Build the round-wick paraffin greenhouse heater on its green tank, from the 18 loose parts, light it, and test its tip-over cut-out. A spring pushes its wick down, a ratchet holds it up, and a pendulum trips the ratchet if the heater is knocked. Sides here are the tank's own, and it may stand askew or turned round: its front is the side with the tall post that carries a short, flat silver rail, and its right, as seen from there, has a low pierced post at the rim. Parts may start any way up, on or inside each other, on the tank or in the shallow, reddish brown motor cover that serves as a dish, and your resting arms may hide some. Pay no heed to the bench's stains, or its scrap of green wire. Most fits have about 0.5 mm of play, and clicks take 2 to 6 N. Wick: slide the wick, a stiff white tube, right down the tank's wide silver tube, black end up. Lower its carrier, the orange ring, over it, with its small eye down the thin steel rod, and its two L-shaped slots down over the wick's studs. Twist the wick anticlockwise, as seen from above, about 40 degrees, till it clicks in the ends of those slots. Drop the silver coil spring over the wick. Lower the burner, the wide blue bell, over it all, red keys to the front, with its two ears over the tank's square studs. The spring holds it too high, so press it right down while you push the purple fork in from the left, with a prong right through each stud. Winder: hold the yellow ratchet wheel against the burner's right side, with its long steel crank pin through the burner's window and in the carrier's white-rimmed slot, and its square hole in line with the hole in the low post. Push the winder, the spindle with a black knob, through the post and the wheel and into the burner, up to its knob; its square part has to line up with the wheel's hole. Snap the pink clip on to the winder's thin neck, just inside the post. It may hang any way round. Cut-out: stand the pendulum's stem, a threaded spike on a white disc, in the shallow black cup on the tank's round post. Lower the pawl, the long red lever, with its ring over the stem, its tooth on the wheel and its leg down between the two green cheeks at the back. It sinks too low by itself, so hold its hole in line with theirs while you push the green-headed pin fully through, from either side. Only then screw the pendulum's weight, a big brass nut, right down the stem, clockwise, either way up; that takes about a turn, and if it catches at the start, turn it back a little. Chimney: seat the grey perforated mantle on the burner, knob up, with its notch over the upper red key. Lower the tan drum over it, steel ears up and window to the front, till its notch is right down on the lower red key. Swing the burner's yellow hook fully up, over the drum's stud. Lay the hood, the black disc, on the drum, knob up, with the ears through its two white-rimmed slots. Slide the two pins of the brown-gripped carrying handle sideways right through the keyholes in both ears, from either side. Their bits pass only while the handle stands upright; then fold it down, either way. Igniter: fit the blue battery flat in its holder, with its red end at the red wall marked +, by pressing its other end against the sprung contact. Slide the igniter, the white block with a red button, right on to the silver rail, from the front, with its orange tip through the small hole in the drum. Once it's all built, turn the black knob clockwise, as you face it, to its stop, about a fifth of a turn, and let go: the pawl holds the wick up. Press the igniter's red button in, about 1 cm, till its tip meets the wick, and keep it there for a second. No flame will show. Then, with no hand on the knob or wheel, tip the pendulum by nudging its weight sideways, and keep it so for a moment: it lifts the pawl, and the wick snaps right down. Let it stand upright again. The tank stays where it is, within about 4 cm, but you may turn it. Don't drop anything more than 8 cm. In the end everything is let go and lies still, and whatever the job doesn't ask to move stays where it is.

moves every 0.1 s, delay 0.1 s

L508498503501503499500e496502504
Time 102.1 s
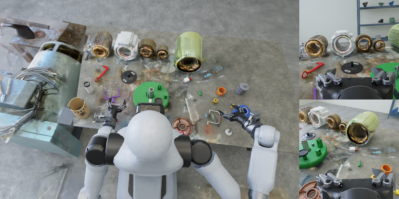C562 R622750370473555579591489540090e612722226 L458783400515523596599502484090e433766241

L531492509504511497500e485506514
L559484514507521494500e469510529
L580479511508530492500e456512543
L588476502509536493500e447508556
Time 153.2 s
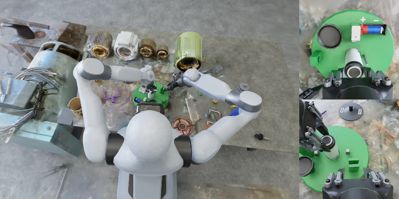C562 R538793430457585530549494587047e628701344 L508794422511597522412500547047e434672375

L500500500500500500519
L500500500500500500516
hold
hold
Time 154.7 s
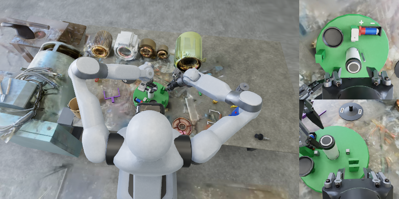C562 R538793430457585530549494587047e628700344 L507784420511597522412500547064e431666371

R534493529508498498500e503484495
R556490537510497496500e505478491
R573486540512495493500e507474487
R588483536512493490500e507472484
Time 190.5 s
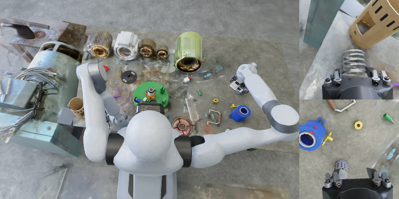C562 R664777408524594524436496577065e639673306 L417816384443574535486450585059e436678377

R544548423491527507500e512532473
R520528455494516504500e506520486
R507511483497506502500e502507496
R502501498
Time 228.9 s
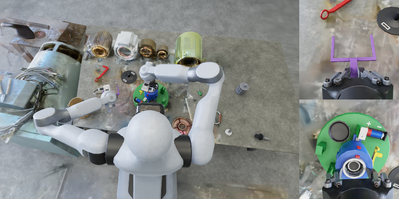C562 R507788422504598522402500520062e580676372 L439813417489587549597500523018e377722330

R500505500
R500504500
R500502499
hold
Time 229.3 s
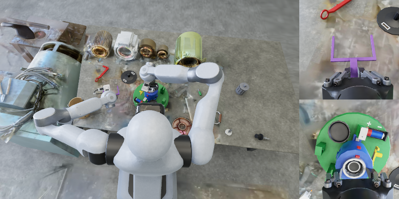C562 R507789422504598522402500520062e580677373 L439813417489587549597500523018e377722330

hold
hold
hold
R500502499
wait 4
R500502500
R500504500
R500505500
R500505500
R500505499
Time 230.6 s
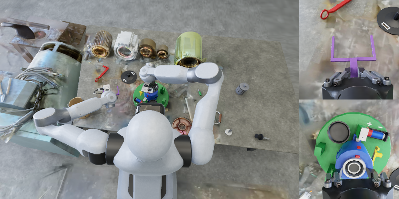C562 R507790421504597522402500520062e580677373 L439813417489587549597500523018e377722330

R500505498
R500504498e504509501
R500504498e504509501
R500504498
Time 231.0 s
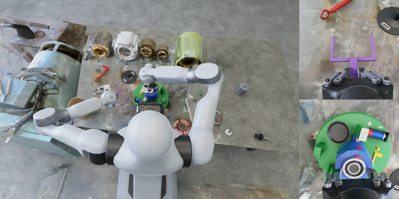C562 R507791422505597522402500519062e580679373 L439813417489587549597500523018e377721330

R500504498
R500504498
R500504498
R500504498
R500504498
R500504498
R500504498 L489493506501503500490
R500504498 L477486512502505501490
R500504498 L468481517503505502490
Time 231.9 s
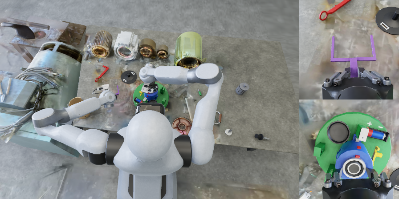C562 R507791422504597522402500520062e580679373 L435811419490586550598500519018e375719327

R500504498 L481487512502503501490
R500504498 L480487512502504501490
R500504498 L478485515503509501490
R500504498 L467480519504508503490
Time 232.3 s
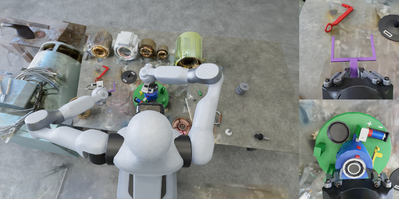C562 R507791422504597522402500520062e580679373 L426805424494584554600501509018e372714322

R500504498 L480488511502505502490
R500504498 L482487513504506502490
R500504498 L479484517506510503490
R500504498 L472483517506509504490
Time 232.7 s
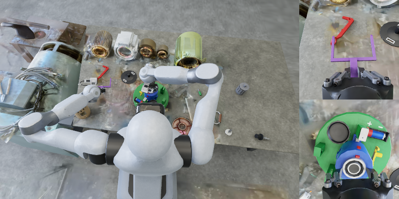C562 R507791422504597522402500520062e580679373 L418799430498580560600504497018e370710317

R500504498 L474483519507511505490
R500504498 L474481523509513507490
R500504498 L474482523509512509490
R500504498 L479483522510511509490
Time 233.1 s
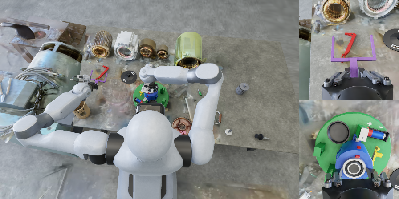C562 R507791422504597522402500520062e580679373 L408792438503572569597516479018e368707312

R500504498 L485484522510511510490
R500504498 L486486521510511511490
R500504498 L493487521509510512490
R500504498 L496490520508509513490
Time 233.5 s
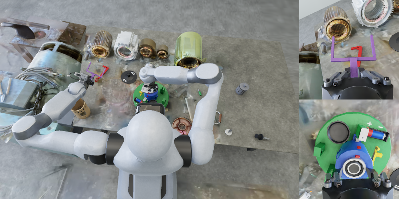C562 R507791422504597522402500520062e580679373 L403787445504563578589533469018e368707312

R500504498 L505491520507511513490
R500504498 L506493519506510514490
R500504498 L512494518504510515490
R500504498 L517496516502510515490
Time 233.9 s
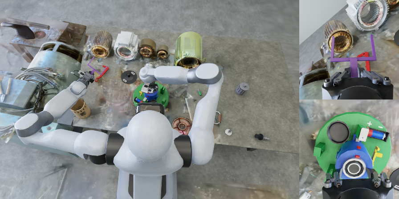C562 R507791422504597522402500520062e580679373 L404784453504555583574554460018e369708316

R500504498 L522499513499511515490
R500504498 L526502510497511515490
R500504498 L529503508495512513490
R500504498 L532505505493512511490e508492523
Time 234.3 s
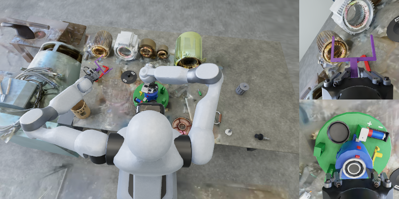C562 R507791422504597522402500520062e580679373 L415785457506560580549568446018e372709324

R500504498 L530505503492512510490e508490524
R500504498 L532506501491514509490
R500504498 L529506500489513507490
R500504498 L529507499488513506490
